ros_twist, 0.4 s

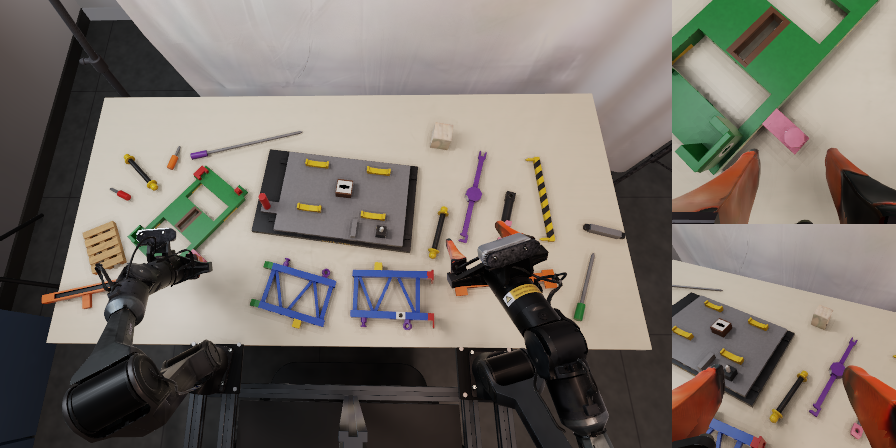R 220 -227 290, 84 24 -49, 30 -95 4, 91. L 223 370 79, 42 -3 -91, 5 -100 6, 44. Camera 2 -3 980, 33 3 -94, 2 -100 -3

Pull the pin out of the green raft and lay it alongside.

right_twist: {linear: {x: 0.000, y: 0.000, z: 0.000}, angular: {x: 0.00, y: 0.00, z: 0.00}}
right_gripper: {position: 0.090}
left_twist: {linear: {x: 0.029, y: -0.002, z: -0.056}, angular: {x: 0.00, y: 0.00, z: -0.01}}
left_gripper: {position: 0.044}
